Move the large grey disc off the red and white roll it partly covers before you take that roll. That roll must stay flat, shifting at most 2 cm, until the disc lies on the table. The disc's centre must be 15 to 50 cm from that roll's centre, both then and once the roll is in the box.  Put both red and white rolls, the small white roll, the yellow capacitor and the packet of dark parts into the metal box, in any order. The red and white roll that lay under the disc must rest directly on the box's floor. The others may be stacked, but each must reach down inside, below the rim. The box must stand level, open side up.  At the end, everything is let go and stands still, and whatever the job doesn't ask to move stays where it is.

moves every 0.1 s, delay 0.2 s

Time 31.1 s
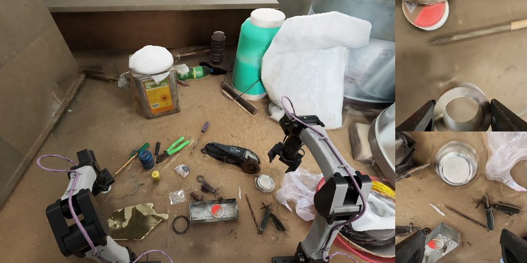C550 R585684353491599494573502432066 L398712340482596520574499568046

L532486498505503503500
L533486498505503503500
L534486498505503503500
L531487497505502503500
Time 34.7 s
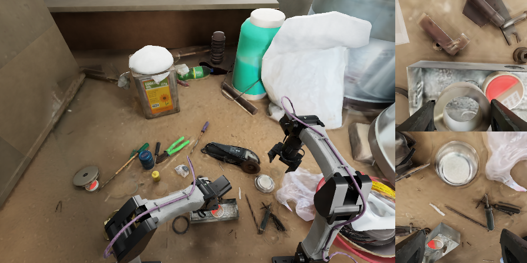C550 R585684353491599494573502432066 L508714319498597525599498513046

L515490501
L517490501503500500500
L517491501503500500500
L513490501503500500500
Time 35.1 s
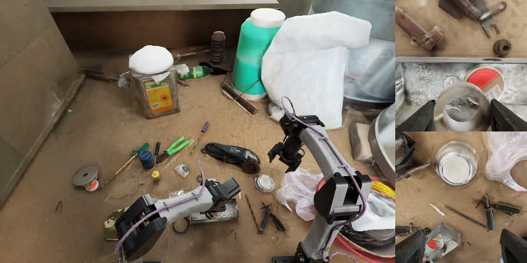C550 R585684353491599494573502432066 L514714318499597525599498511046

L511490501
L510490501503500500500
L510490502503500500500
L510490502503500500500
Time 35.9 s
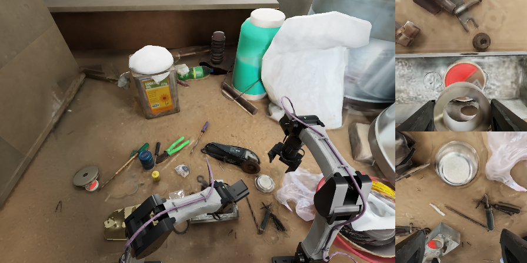C550 R585684353491599494573502432066 L520715317500597525600498508046

L502490503503499500500
L502490503503499500500
L502491503503499499500
L501494502
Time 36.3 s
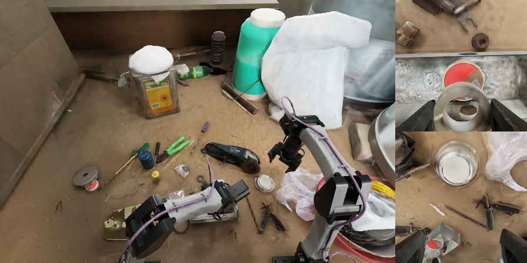C550 R585684353491599494573502432066 L520714317500596526600498508046

L500496501
L500496501
L500497500
L501497500
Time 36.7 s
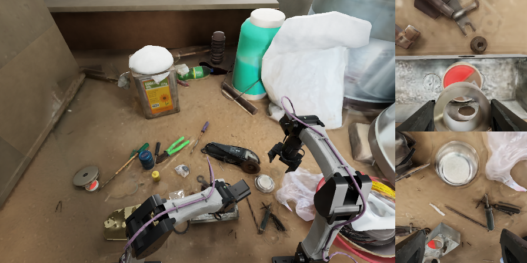C550 R585684353491599494573502432066 L520713318499596527600498509046

L501497500
L501497500
L501497500
L501497500
L501497500
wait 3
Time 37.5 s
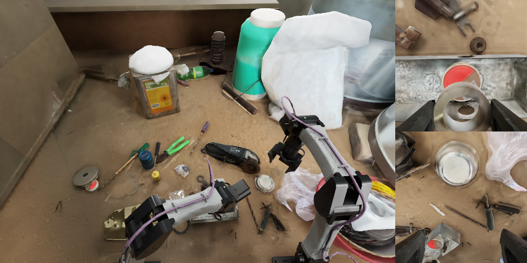C550 R585684353491599494573502432066 L520712318500596528600498509046

hold
L505506501
L511512502
L511521502
L510528503
L506532502
L502532501498500503500
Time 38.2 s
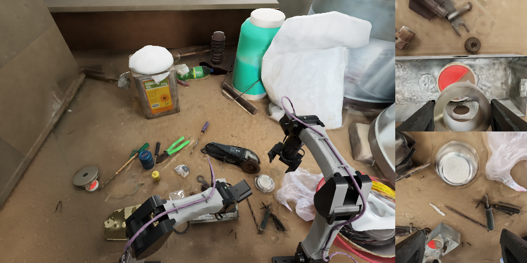C550 R585684353491599494573502432066 L523714318502596529600495508046

L499531499498500503500
L497529498498500504500
L496528498498500504500
L496527498498500504500
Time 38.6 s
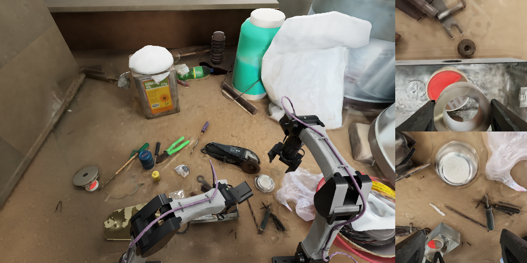C550 R585684353491599494573502432066 L524718319502596529600495508046

L495528498498500504500
L495528498498500504500
L495526498498500504500
L495522498498500504500
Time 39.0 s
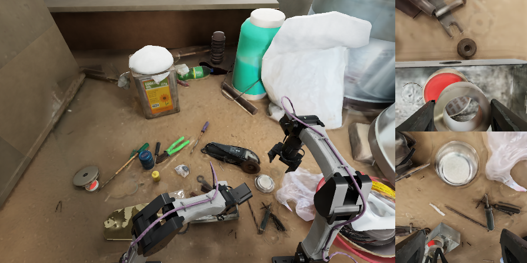C550 R585684353491599494573502432066 L524721319503596529600495508046

L495519498498500504500
L494519497498500504500
L494519497498500504500
L494519497497500504500
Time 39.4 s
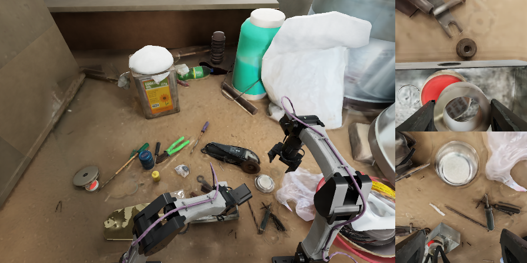C550 R585684353491599494573502432066 L525722319503596529600495508046

L494516497498500504500
L496509498
L498503500
L499502500
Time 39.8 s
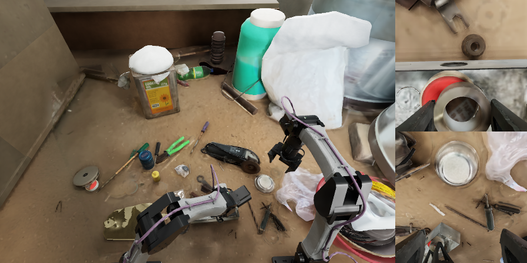C550 R585684353491599494573502432066 L523726318500596528600498508046

L499502500
L499502500
L499502500
L499502500
L499502500
L499502499
L499502499
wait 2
L499501500499500500514
L499501499499500500507
hold
L503495500
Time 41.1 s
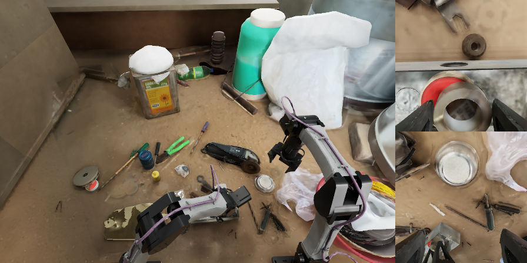C550 R585684353491599494573502432066 L522728318499596527600499508055

L504493501
L504493501
L504493501
L503493501
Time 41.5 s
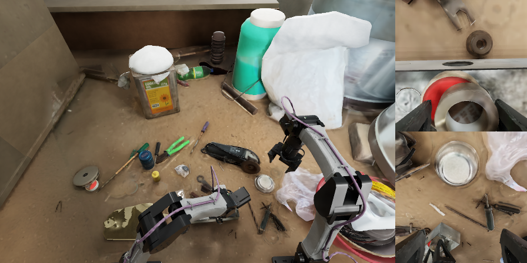C550 R585684353491599494573502432066 L522728318499596527600499508053

L503493502
L503493502
L503493502
L503494501
L501495500
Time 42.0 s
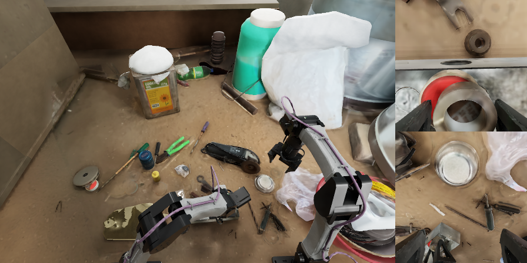C550 R585684353491599494573502432066 L523728318499596527600499508053

L500497500
hold
hold
hold
